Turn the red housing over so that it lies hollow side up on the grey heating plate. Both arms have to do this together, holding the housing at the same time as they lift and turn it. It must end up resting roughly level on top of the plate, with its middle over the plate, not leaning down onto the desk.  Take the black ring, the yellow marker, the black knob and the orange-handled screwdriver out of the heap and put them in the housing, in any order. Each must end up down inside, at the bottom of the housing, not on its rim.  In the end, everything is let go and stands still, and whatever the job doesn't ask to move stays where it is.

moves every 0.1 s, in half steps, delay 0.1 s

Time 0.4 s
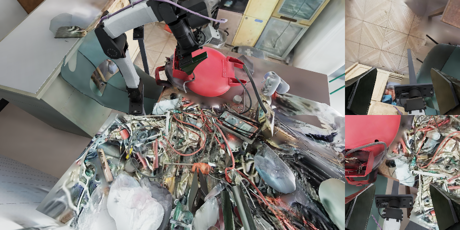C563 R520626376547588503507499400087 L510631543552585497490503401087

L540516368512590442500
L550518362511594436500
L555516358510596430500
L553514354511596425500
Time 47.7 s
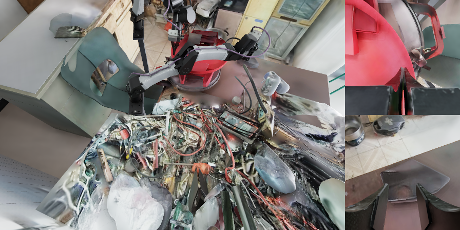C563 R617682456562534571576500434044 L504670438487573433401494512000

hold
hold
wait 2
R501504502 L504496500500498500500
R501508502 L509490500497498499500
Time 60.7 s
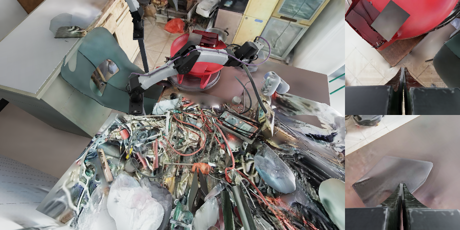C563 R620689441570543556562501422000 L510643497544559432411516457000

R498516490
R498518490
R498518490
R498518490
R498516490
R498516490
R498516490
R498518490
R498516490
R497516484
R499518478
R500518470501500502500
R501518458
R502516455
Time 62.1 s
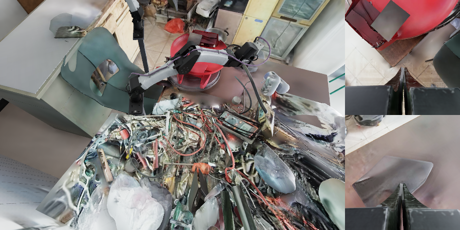C563 R619689441570543557563501422000 L510643497544559432411516457000

R505516456500502500500
R504516463
R503514472
R501498488
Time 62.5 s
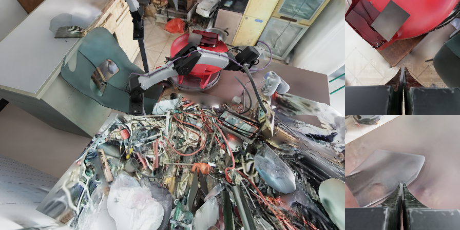C563 R617697432567551554560505420000 L510643497544559432411516457000

R519436513506496478500
R519402522507494471500
R512388521505490472500
R496388521500482476500
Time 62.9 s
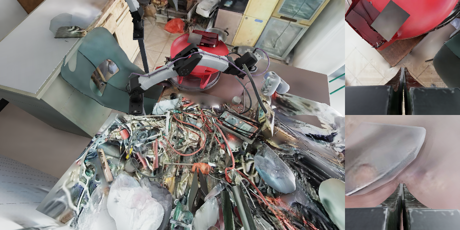C563 R615700430565553554560506421000 L510643497544559432411516457000

R485386524497472477500
R476390526497466479500
R471392528498460481500
R470396531503458481500
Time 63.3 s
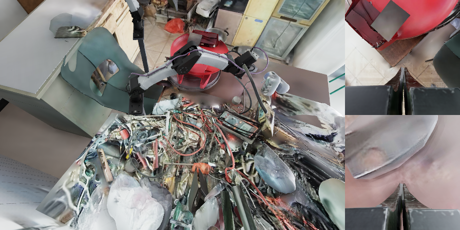C563 R609700429558560555566504425000 L510643497544559432411516457000

R469400533503456483500
R480414535507460482500
R493426538509466481500
R508436538511474480500
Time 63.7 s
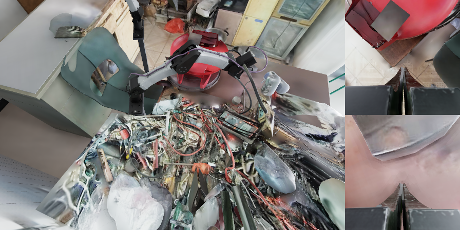C563 R602700429547564561577505436000 L510643497544559432411516457000

R516446537512482482500
R533444545518486477500
R548444553525488472500
R544444564523488472500
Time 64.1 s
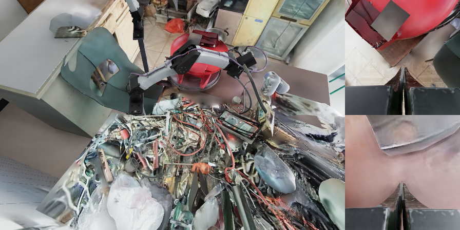C563 R600700429542565563580506440000 L510643497544559432411516457000

R538444571517490475500
R535444579510492478500
R533446584503492483500
R530446592502492484500
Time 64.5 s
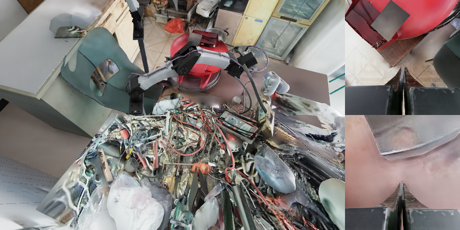C563 R602700432541565564580507441000 L510643497544559432411516457000

R523448592502492486500
R521446587508494483500
R525446581513496481500
R528446577516496477500
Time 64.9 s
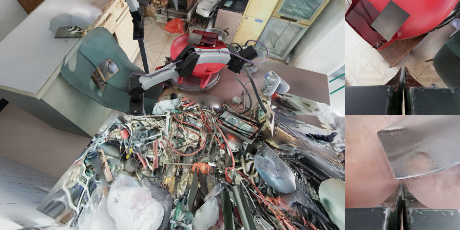C563 R602700439539568562582506443000 L510643497544559432411516457000

R534444581522496475500
R536444582523496472500
R539444583523496472500
R540444581524496470500
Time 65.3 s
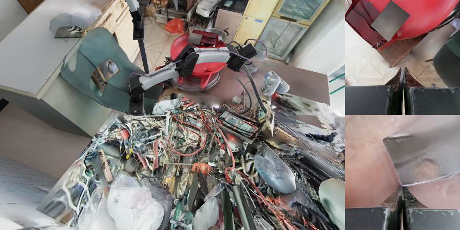C563 R602700442539568562581507442000 L510643497544559432411516457000

R541444574521496469500
R538444566520494471500
R532446562518494472500
R532444562518494472500
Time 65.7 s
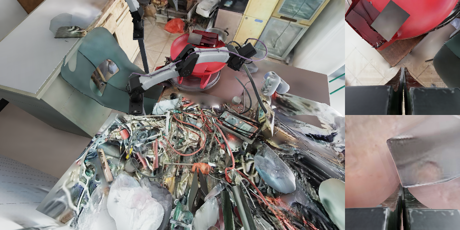C563 R603700444540566564581507441000 L510643497544559432411516457000

R529446561516494473500
R529446560515494476500
R528446558515494476500
R528446558515494474500
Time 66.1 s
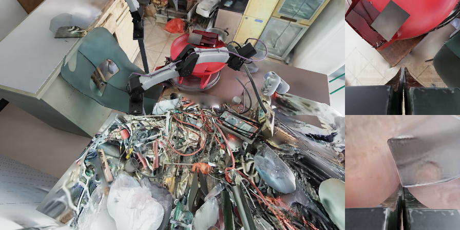C563 R603700445541565564581507441000 L510643497544559432411516457000

R528446553515494474500
R531448541515496474500
R534448522512498477500
R535448509510498478500
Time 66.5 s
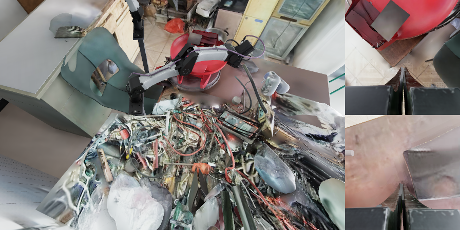C563 R603700451541563567582507443000 L510643497544559432411516457000

R533450501509498481500
R529456502509498481500
R524466505506498484500
R515482500504500489500
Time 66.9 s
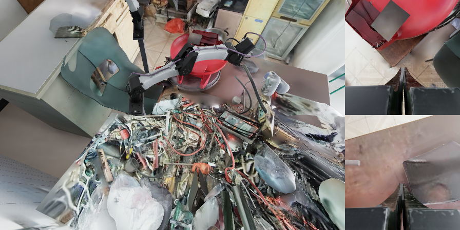C563 R605695453544558569583504444000 L510643497544559432411516457000

R509488496
R505492496
R502488495
R502482495
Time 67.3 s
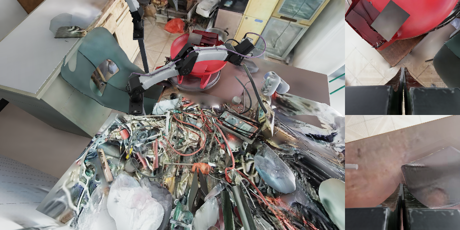C563 R606697454544556570583503445000 L510643497544559432411516457000

R504478494
R502478495
R502480495
R503480497
R504480498
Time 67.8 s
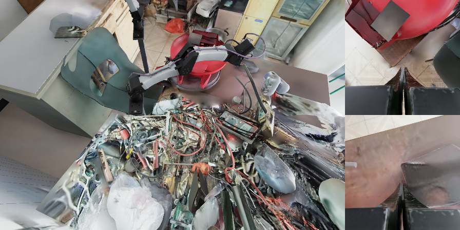C563 R606696453544556570583503444000 L510643497544559432411516457000

R503486501
R502492499
hold
hold
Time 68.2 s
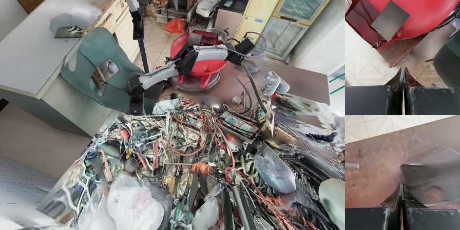C563 R606694453545556570583502444000 L510643497544559432411516457000

hold
R499488498
R497476499
R508462492500508496500
R518450486501514493500
R539456474505528491500
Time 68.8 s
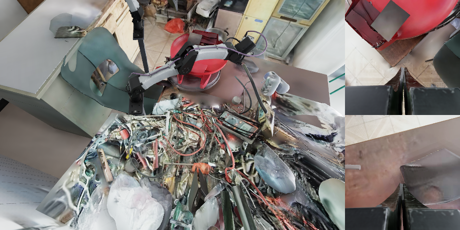C563 R607691453546555570583501444000 L510643497544559432411516457000

R560472467508538488500
R572498459512548488500
R576516455515552489500
R579524456517552488500
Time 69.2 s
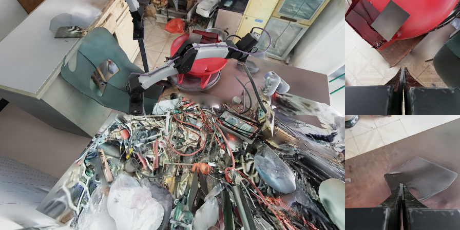C563 R615686448562548562571499430000 L510643497544559432411516457000

R583518459519550483500
R566536471514538487500
R546568480509526496500
R528592490503516503500
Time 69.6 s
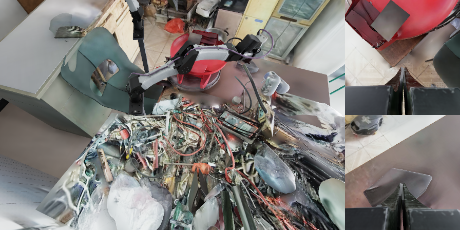C563 R624680444577537553557499418000 L510643497544559432411516457000

R517602495501510508500
R511590495499508507500
R509572496500506504500
R506562493498506505500
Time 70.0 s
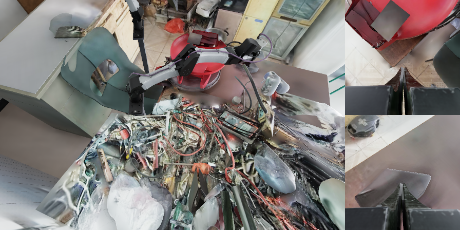C563 R625685443578537551555500416000 L510643497544559432411516457000

R503564492497506508500
R498568486495506513500
R494568481494506516500
R486568473491508519500
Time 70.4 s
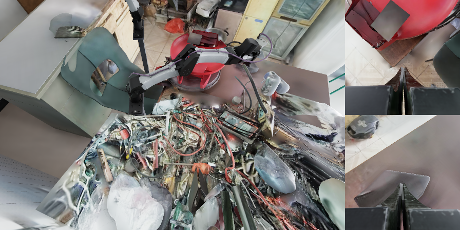C563 R626685443578537551555500416000 L510643497544559432411516457000

R480568470490508522500
R472566466487508525500
R470542467488508523500
R471534469487506521500
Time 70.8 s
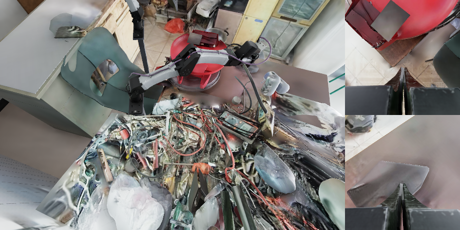C563 R624689440577542549553502415000 L510643497544559432411516457000

R474534470488506518500
R479532477489504516500
R482530479489504514500
R485530485490504511500
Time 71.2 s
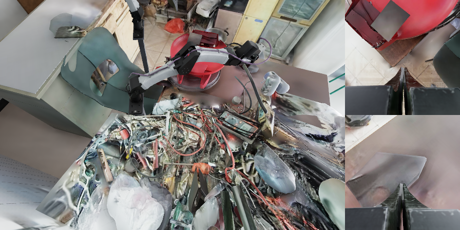C563 R621690438575547546551503414000 L510643497544559432411516457000

R488528488491502510500
R488528488491502509500
R489526490492502508500
R489526490492502508500
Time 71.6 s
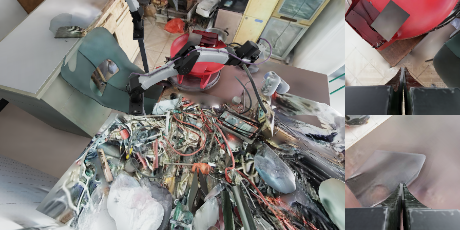C563 R621690437575549545551502414000 L510643497544559432411516457000

R490526491492502508500
R493522494494500507500
R497514497
R500506500
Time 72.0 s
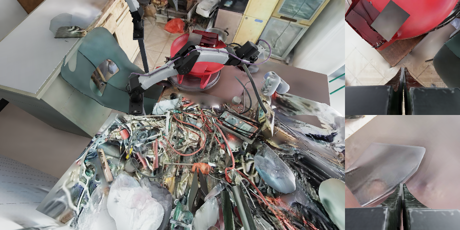C563 R619693436573553543550502414000 L510643497544559432411516457000

R505502502
R505500502
R505500502
R505500502
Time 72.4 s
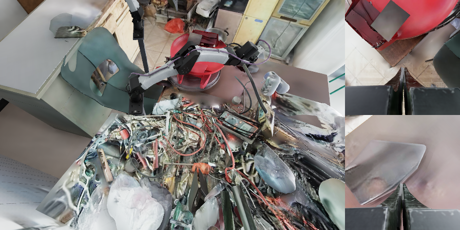C563 R619693436573553543550501414000 L510643497544559432411516457000

R505502502
R503504501
R501512502
R498518501
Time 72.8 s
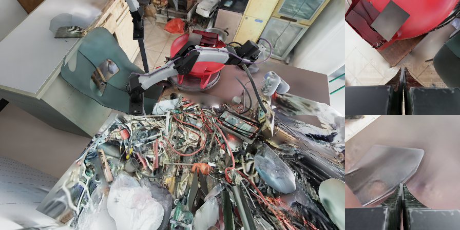C563 R620691436574552544550501414000 L510643497544559432411516457000

R498518501
R498504501
R496492500502500499500
R499478507503500497500
R504466514505498491500
R514468527510496487500
R524472540512496482500
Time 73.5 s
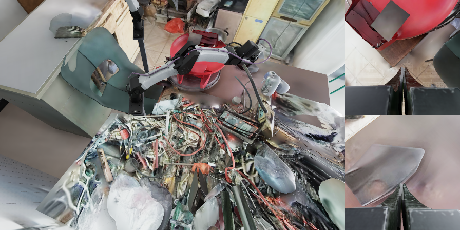C563 R620691436574552544550501414000 L510643497544559432411516457000

R528486544513494481500
R528512544513494485500
R514536537511496495500
R504542533509496500500
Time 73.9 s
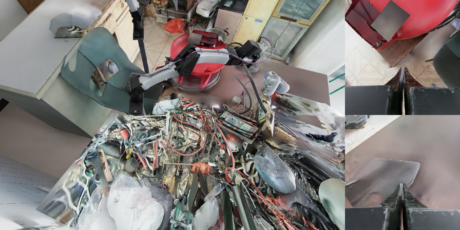C563 R626690437578544545550499414000 L510643497544559432411516457000

R496536530508496503500
R493542529506494504500
R491542528505494507500
R488542527504494509500
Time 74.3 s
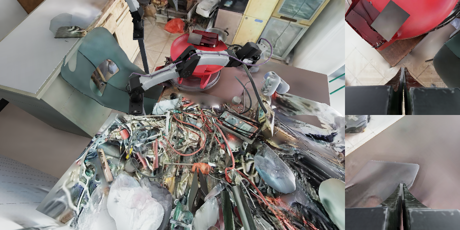C563 R627690438579541545550499414000 L510643497544559432411516457000

R483542525503496512500
R479542522502496514500
R473544518499498518500
R469544514498500521500
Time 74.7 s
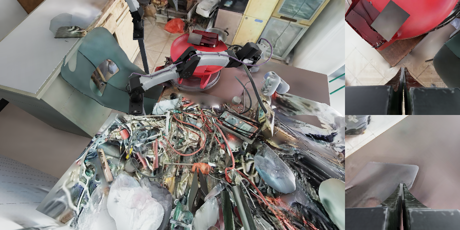C563 R627690438580540545550498414000 L510643497544559432411516457000

R465544509496502526500
R459544505493502529500
R452544500491504535500
R446544497489506535500
R446542497489506535500
R446540497491504535500
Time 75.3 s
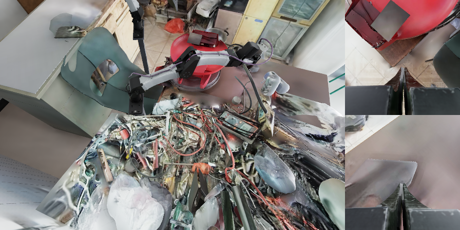C563 R626691436578546542548499412000 L510643497544559432411516457000

R449536503492502532500
R462514508496502519500
R474500511499502512500
R480490513501500506500
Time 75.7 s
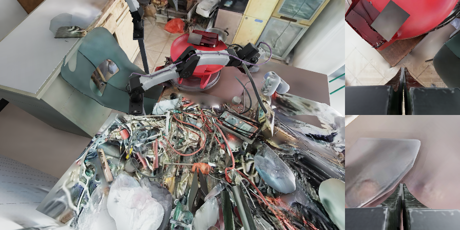C563 R621697434573556539547501412000 L510643497544559432411516457000

R485480515
R488476516
R490468517
R492466517
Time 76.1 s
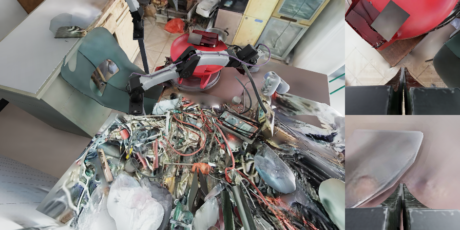C563 R620700434571558539547501412000 L510643497544559432411516457000

R494468511
R498472505
R500484500
hold
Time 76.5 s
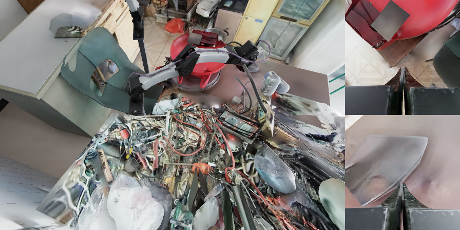C563 R619694437572557540547502412000 L510643497544559432411516457000

R501510497
R501512497
R501512497
R501512497
R501510497
R501510497
R501510497
R501510497
R499510498
R493498494499502503500
R486486489
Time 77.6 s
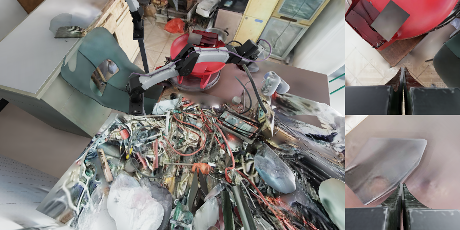C563 R619694437572557540547502412000 L510643497544559432411516457000

R471462478499504507500
R462420469501506506500
R453360457510518507500
R444334442514528511500
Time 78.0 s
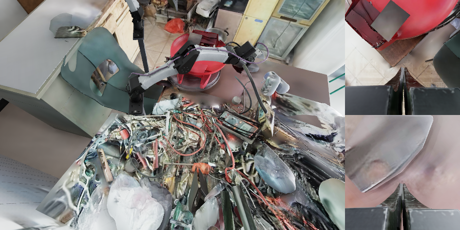C563 R612694434567564538545505411000 L510643497544559432411516457000

R428330421518540516500
R411346404519548522500
R393376392517554528500
R385394389516556530500
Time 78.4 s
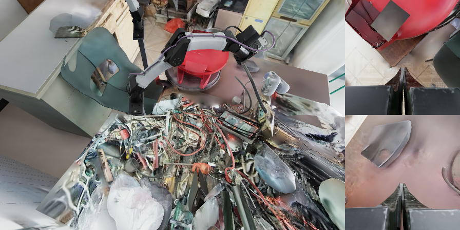C563 R603670425569565531529514405000 L510643497544559432411516457000

R375414385515560528500
R369424381514562527500
R362440375513564525514
R363446373514566522510
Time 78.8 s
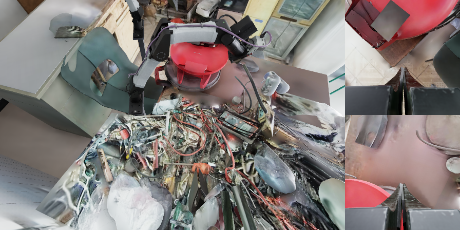C563 R583653406568572514495523403002 L510643497544559432411516457000

R357464371513570520523
R356476371513572520514
R352492373513574520529
R353498375513574518521
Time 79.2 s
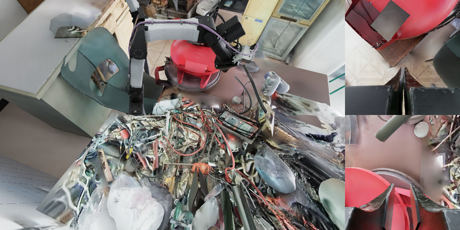C563 R563647386563577496461527412032 L510643497544559432411516457000

R349508377512576517533
R348510379508576514521
R346514384507576512523
R345516387507578510512
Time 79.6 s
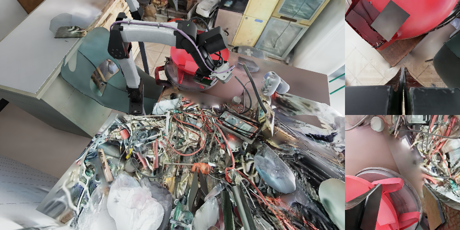C563 R544647368555581480433528432067 L510643497544559432411516457000

R342522391506580508507
R339528394503580507500
R338536401501582508500
R338540406501582508500
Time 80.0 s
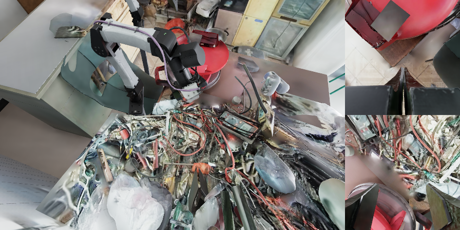C563 R518649347539582459409529471076 L510643497544559432411516457000

R340550411501584508500
R340556416500584509500
R342568424500584509500
R346572428497584508500
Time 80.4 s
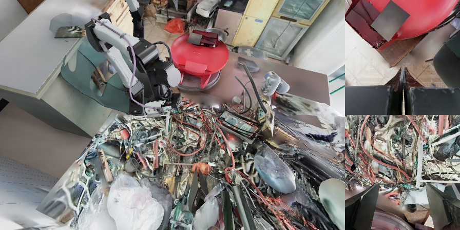C563 R496656334518584448404526509076 L510643497544559432411516457000

R367572436496574506500
R389564442493566505500
R421548456490548502500
R443536464490536502500
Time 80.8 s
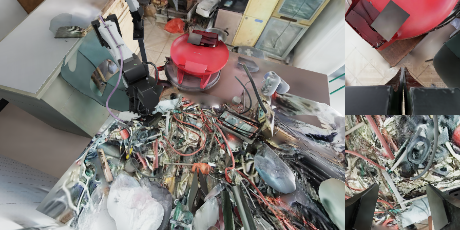C563 R474668326493585448414521546076 L510643497544559432411516457000

R468520477490522502500
R482508484492512501500
R489504490494508501500
R489506494496506502500
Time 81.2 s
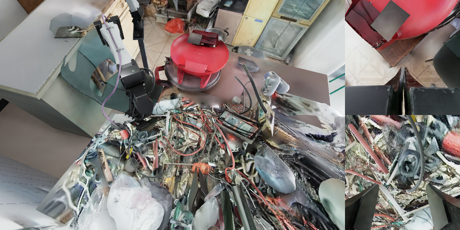C563 R470671323487584447419522554076 L510643497544559432411516457000

R488506497497506503500
R488508499
R491506500
R493502499
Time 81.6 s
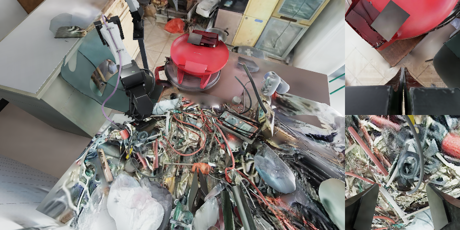C563 R469672322485583446420522555076 L510643497544559432411516457000

R497498497
hold
hold
hold
